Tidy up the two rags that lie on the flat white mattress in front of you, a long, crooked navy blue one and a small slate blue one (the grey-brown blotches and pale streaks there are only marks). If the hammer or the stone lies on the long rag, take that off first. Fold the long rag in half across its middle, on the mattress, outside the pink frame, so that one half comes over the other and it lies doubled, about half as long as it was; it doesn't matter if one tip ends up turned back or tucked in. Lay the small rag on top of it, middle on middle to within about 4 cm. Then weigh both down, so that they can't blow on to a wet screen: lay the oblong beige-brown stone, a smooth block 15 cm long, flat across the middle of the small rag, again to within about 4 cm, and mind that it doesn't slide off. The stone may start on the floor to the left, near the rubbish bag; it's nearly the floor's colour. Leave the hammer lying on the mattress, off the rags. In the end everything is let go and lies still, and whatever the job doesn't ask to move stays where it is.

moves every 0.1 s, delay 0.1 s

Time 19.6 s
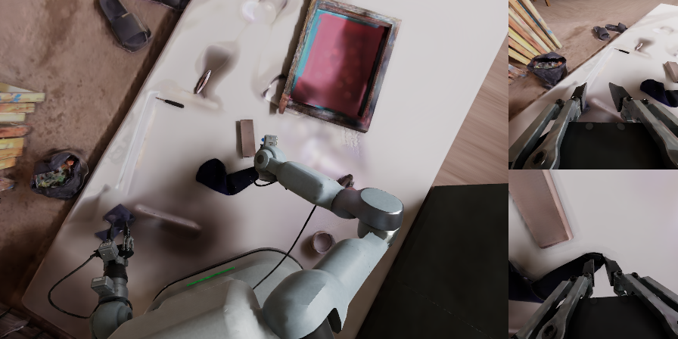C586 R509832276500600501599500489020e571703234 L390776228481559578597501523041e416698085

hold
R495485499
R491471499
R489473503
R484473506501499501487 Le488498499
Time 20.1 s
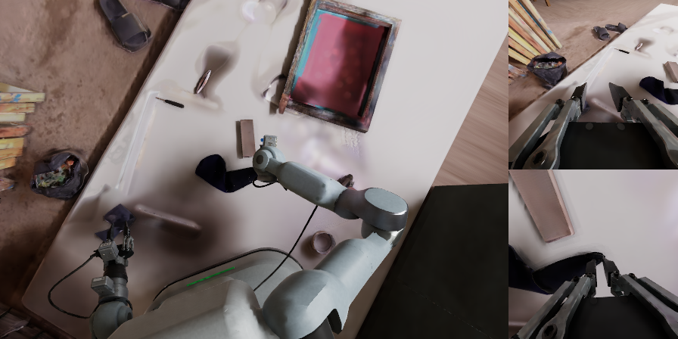C586 R508826274500600500599499489014e573701234 L390776228481559578597501523041e416698085

R483468504500499501487 Le487498499
R478463507501499502487
R484473507
R480476506
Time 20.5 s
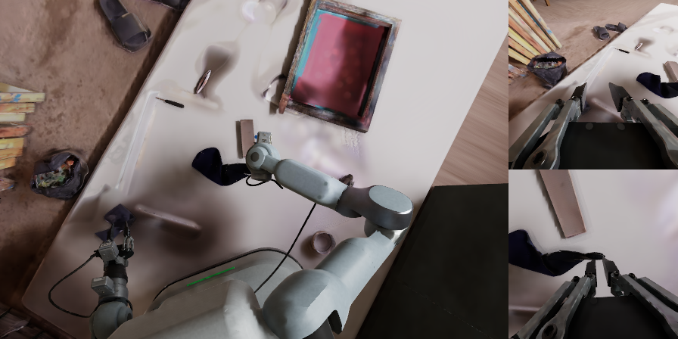C586 R503815275500600499599500490014e574699235 L390776228481559578597501522041e414697085

R476474505
R468469507 Le490499500
R464474507501498502490 L496511501494496497500e494510507
R463481508501497501490 L493521502488493493500
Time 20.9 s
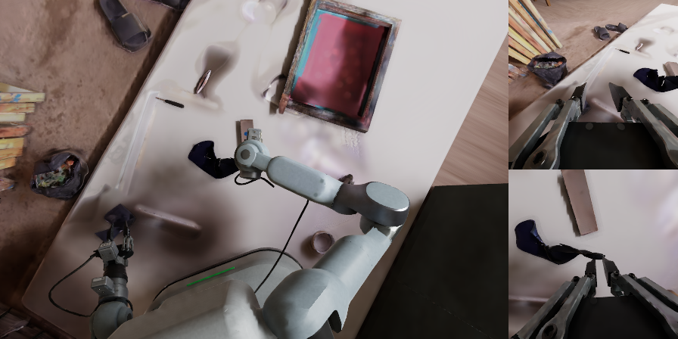C586 R495806276501600499599499490014e571700238 L390777228481561577597500524041e413699086

R460486507500497501490 L491521506487491492500
R460489506500497501490 L489520507487491493500
R462496506e473507518 L489522507487491493500e493530530
R463502505501497501490e472506518 L488523507487491493500e460524530
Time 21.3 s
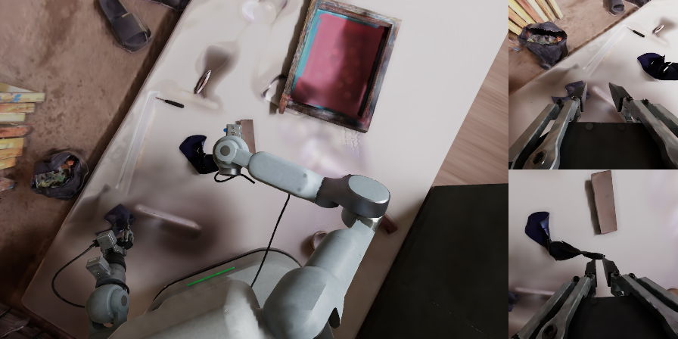C586 R480802278500600499600500494014e561705243 L387787229481577560593495536041e413709095

R466509504501496500490 L489524506487492493500
R466514503500497500490 L489524506486493494500
R468519501500498501490 L489525504485493494500e434508542
R471522502500498501490e472507509 L488525505486493494500e448508544
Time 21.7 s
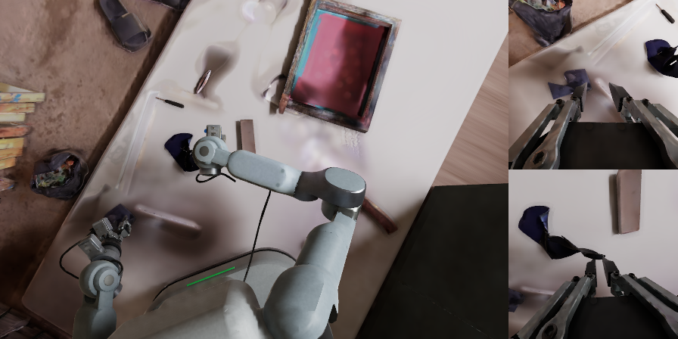C586 R467806278500600500600500498014e549709247 L384797230484590541586492550041e393716109

R474524501e471505509 L487525505486493494500
R474524504501498499490 L487526504485492494500
R477523504 L487524504487492494500e476506541
R481519503500498500490 L487520503489494496500e478502534
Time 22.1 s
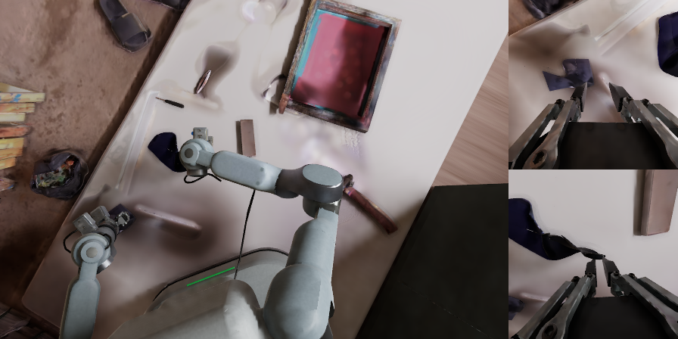C586 R456816278500600500600500501014e538713250 L381807232492597521579494561041e379720125

R486516505 L487517500490495497500
R491508504 L493510500494497498500
R492506503 L495508499496498498500e484495514
R492507503 L496508498495497498500e479491516
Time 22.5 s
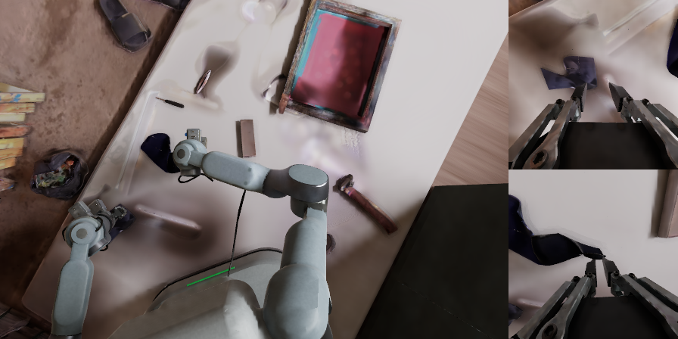C586 R451822279500600500600500502014e531715250 L378813233496599510575496566041e375721136

R491507502 L492508498495498500500
R493506502 L495507499496498499500
R494505503e493497505 L496507498496498498500e485493514
R494504503e493497505 L496506499496498499500e480489515
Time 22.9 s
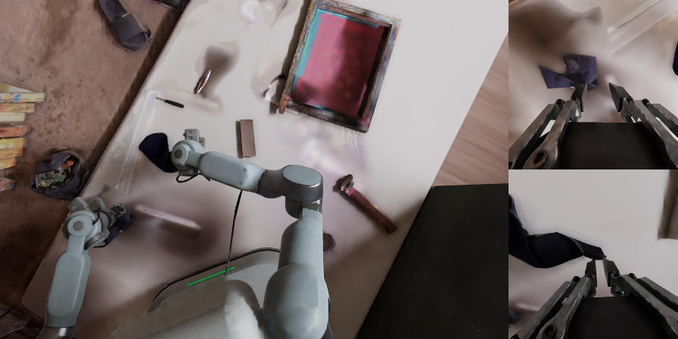C586 R449826279500600500600500502014e528716249 L378815233499600505573498569041e370719141

R494504503 L492505498496499500500
R493504502 L496506498496499499500
R494502502 L496504497497499500500e491494508
R496499502 L499502498e491494505
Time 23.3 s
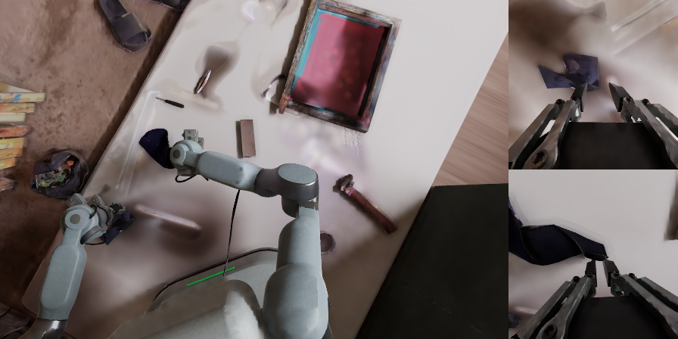C586 R448828279500600500600500502014e526715250 L376817233500600500571500570041e365717145

R497498502 L497501497
R497498502 L498501497
R497497502 L498501497
R497497502 L498500497
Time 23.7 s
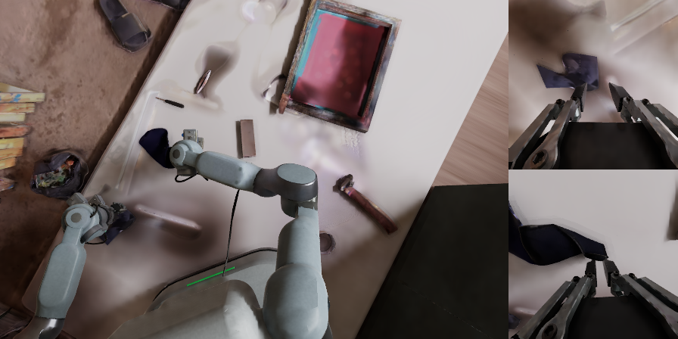C586 R448828280500600500600500502014e525715250 L376818233500600500571500570041e364716147

R497498501 L498500498
R498499501
hold
hold
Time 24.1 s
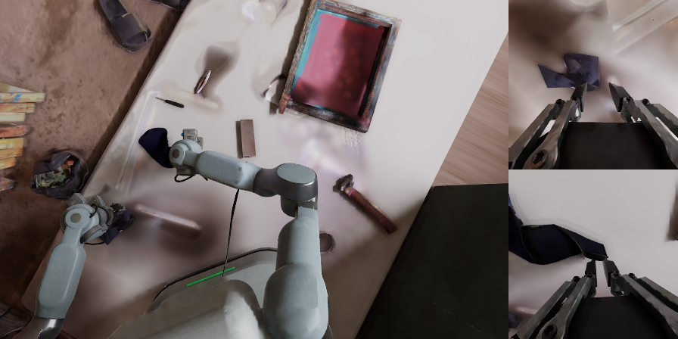C586 R447828280500600500600500502014e525715250 L376818233500600499571501570041e363716146

hold
hold
hold
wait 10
R511500490 L509500504505506500485
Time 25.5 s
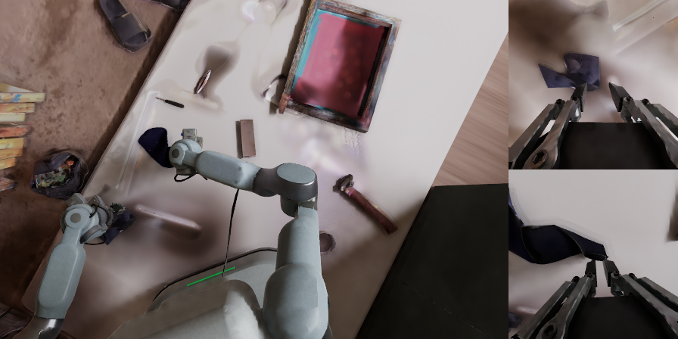C586 R447828280500600500600500502014e526715250 L376818233500600499571501570041e363716146

R522499481 L518500508510512500484
R531501475 L526500505512515500489e483484489
R529500473 L526500504512516500500e480480492
R528500472 L524499506512516501500
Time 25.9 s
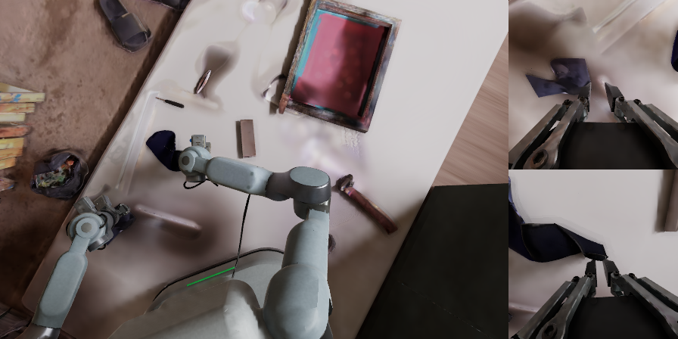C586 R455827274500600501600500501014e535715248 L382818236500599514581492558026e360712143

R528500472 L526499508512515500500
R529500472 L527500505511515500500e489488497
R528499471e531498482 L526501504511515500500e488487500
R528499471e530498481 L524499507512515501500
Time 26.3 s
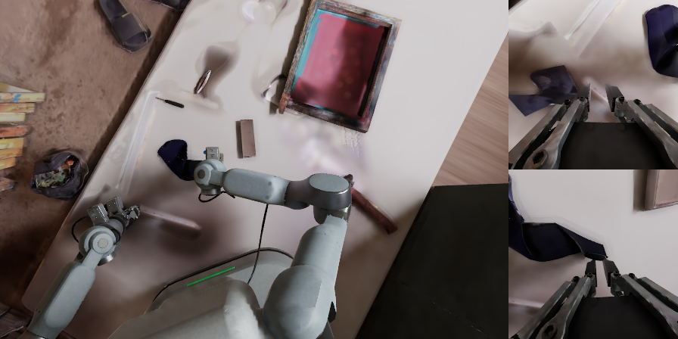C586 R467827265500600501600500502014e547713244 L391817240503595531592485536026e355707141

R528499471 L524499507512515501500
R528499473 L526500505511515500500
R528499473 L526501504511515500500
R529500471 L523501505511515500500
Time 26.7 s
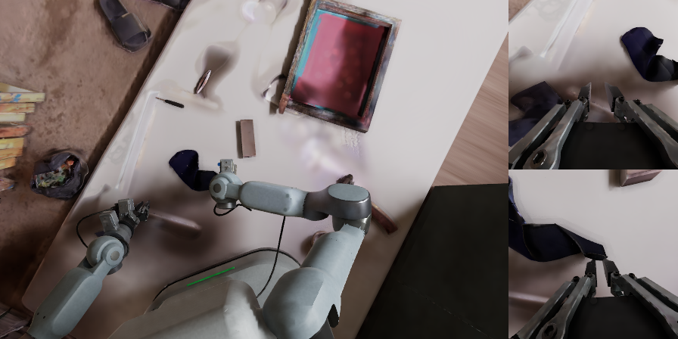C586 R478827255500600501600500502014e558711238 L400816244510588546598482512026e353705140

R529500472 L522502505511514500500
R529500472 L521501506512514501500
R529499471e525489483 L523501506512515501500
R518500480e516494487 L524501507512515500500
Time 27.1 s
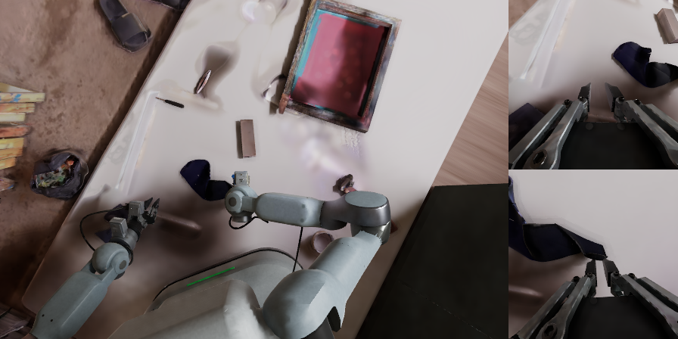C586 R489827245500600501600500502013e567707234 L409816247521579558598483488026e352704141

R506500491 L523500508511514500500
R498499500 L522501507511514501500
L523500508512515501500
L521501507511514501500
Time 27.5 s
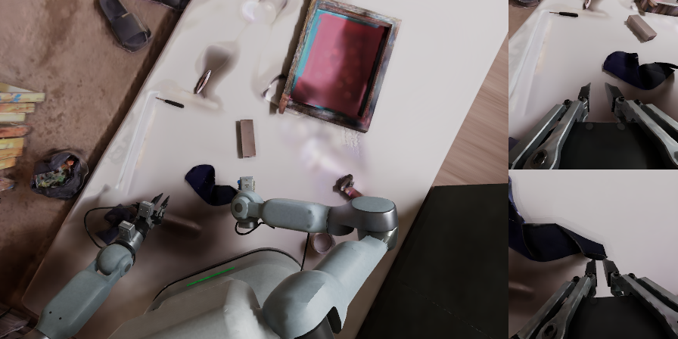C586 R492827242500600500600500502013e570706231 L418815250533569565593489465026e353706143

L517502506509511500500
L514501505507508500500e507508503
L508501502504505500500
L507500502503504500500
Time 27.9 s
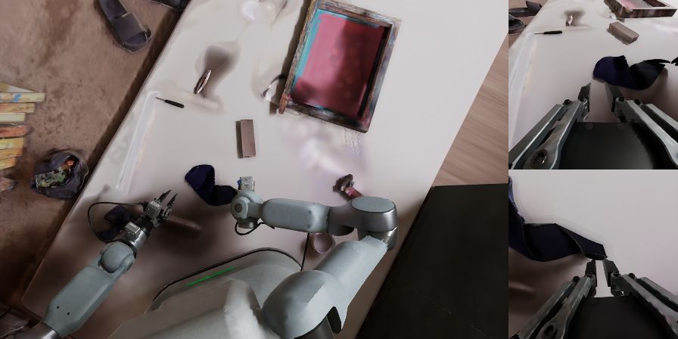C586 R492827242500600500600500502013e570706231 L424816252542561567587495450026e355708146

L508500502504505500500
L510499503504505500500
L509500503504505500500
L510499503504505500500
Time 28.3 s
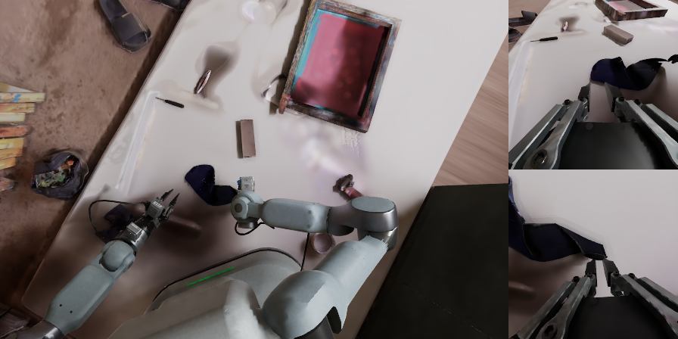C586 R492827242500600500600500502013e570706231 L427816253546558567583498445026e356710147

L509500503504505500500
L506500502502503500500
L503500501
L502499500
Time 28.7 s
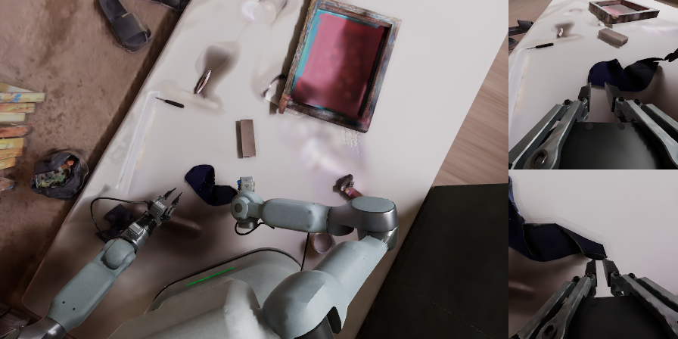C586 R492827242500600500600500502013e570706231 L429816254549555567580500441026e357711149

L503499500
L503499501
L502499501
L502499500
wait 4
L508508507501501499500
L514516514
L513520516501501500500
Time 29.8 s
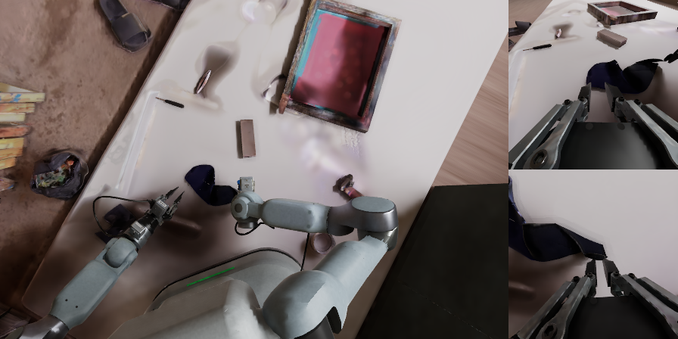C586 R492827242500600500600500502013e570706231 L432817255551554567580500440026e359713150

L508518513501501500500
L505516510
L502511506500501501500
L500509504
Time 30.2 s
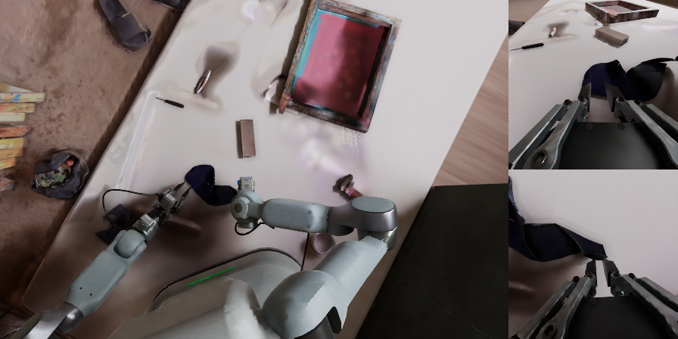C586 R492827242500600500600500502013e570706231 L437823260552553567579500438026e365718156

L499510504
L501510504
L500509503
L500508503
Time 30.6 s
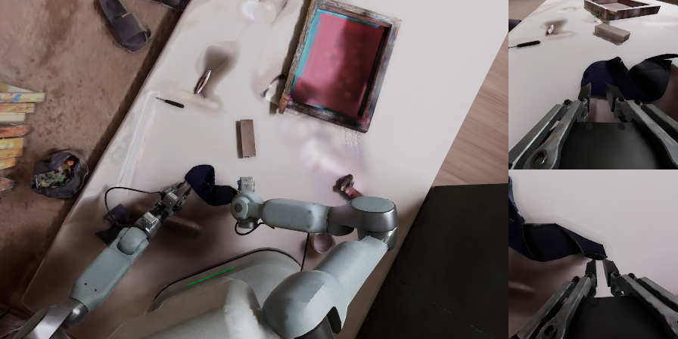C586 R492827242500600500600500502013e570706231 L438826261552553567578500438026e367720158

L500508502
L500508503
L499507502
L498504502
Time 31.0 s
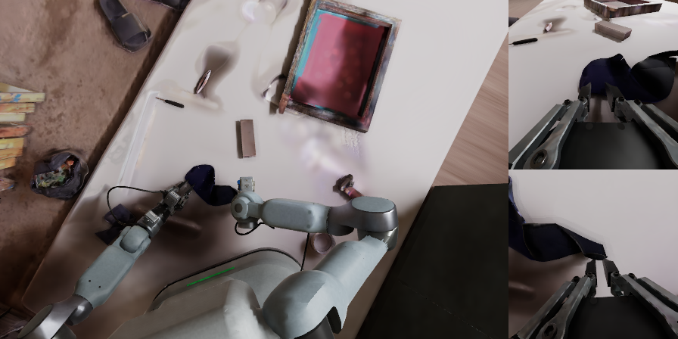C586 R492827242500600500600500502013e570706231 L439829262552553567578500438026e370721160

L498502500
hold
hold
hold
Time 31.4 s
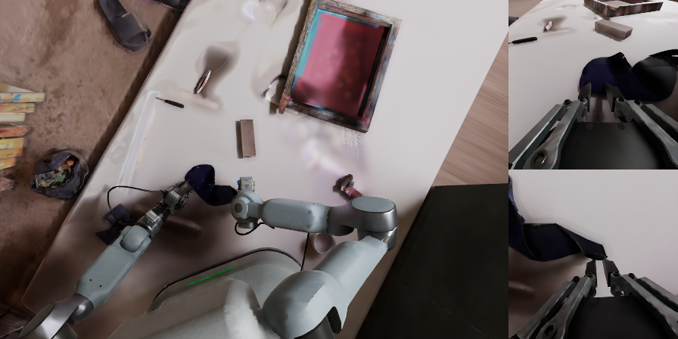C586 R492827242500600500600500502013e570706231 L438830262552553567578501438026e370722160

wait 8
L500501501
L500503501
L500503500
L500502499
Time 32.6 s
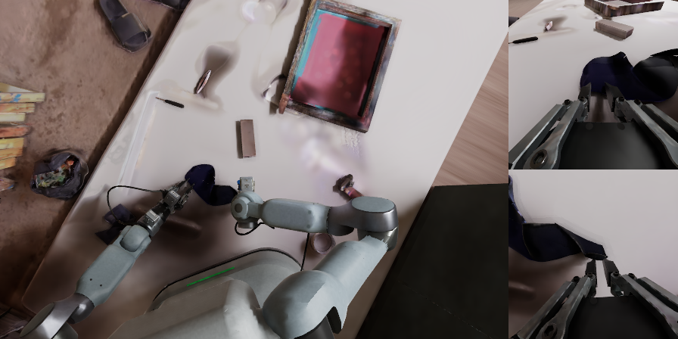C586 R492827242500600500600500502013e570706231 L438830263552553567579501438026e370722160

L500502499
L500502499
L500502499
L500501498
L500501498
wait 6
R495485499500495500490
R489470499500492500490
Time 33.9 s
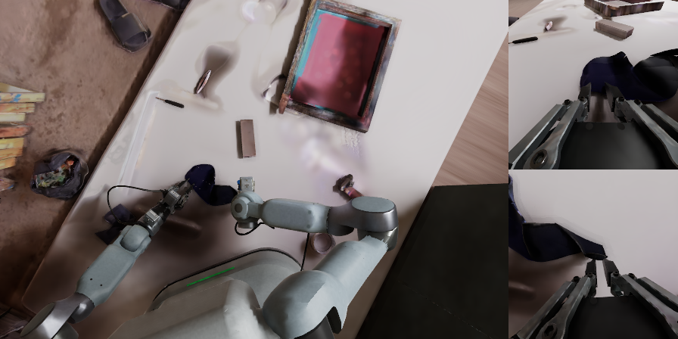C586 R492827242500600500600500502013e570706231 L438830263552553567579501438026e371722161

R478458507500488501490
R471453514500485501490
R468458523501485502490
R466465525501486502490
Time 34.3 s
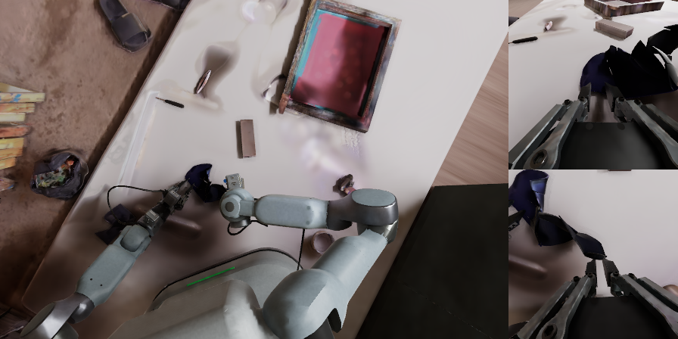C586 R484810244501600499598500521013e569704236 L438830263552553567578501438026e371722160

R469476525501489501490
R469483524501491501490
R472490524501492500490
R472492524501492500490e473494529
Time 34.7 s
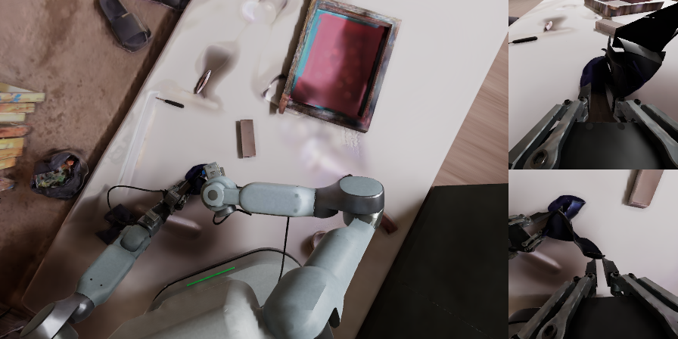C586 R472801252500600499593501537013e560705244 L438830263552553567578501438026e371722160

R472496524500492500490e472490532
R472499525501491500490
R482501516501495500490
R485504512500496500490e483490518
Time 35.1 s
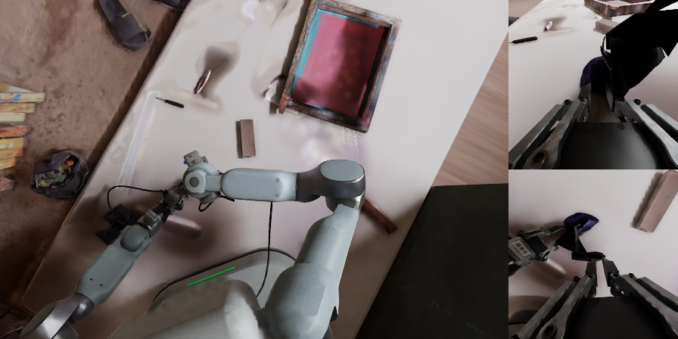C586 R462800260500600500588500547013e550703254 L438830263552553567578501438026e370722160

R486507513499496500490e481487522
R484505516501496500490
R493503510501498499494
R493504506500498500500e488488514
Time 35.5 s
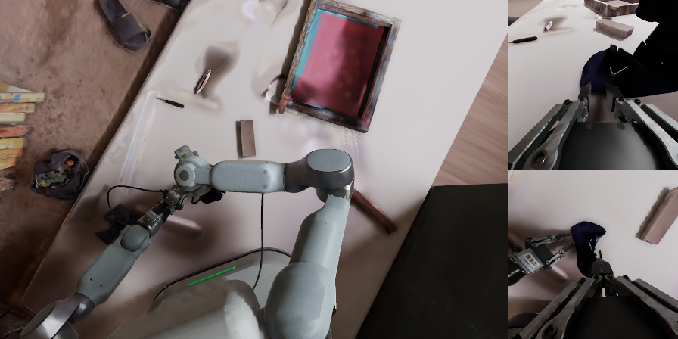C586 R456802265499600500586501551000e544700260 L438830263552553567578501438026e370722160

R500500500500500500500
R500500500500500500500
R500501497
hold
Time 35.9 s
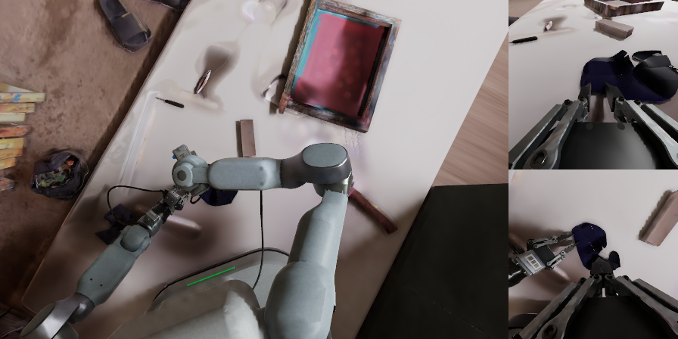C586 R455802265499600500585501552000e542698262 L438830263552553567578501438026e370722160

hold
Re502506495
Re502506495
hold
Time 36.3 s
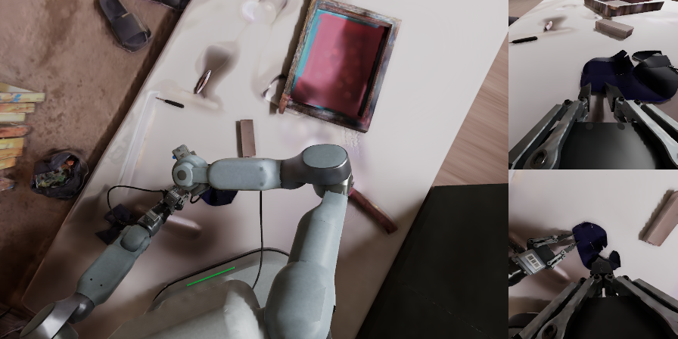C586 R454802264499600499585501552000e542699262 L438830263552553567578501438026e370722160

hold
hold
hold
hold
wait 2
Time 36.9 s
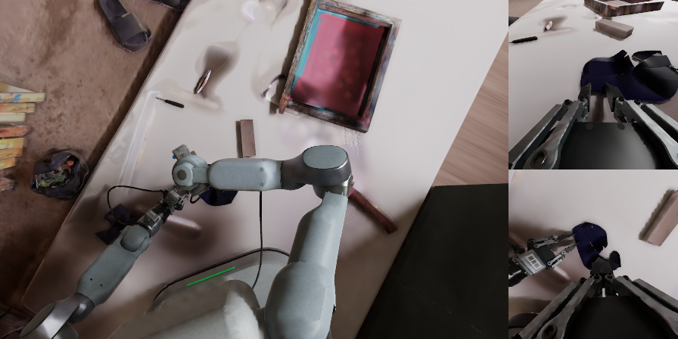C586 R454802264499600499585501552000e542699261 L438830263552553567578501438026e370722160

hold
R496504502500508500540 L496487495
R492507504500516500540 L492474490
R494506501500512500532 L495476496
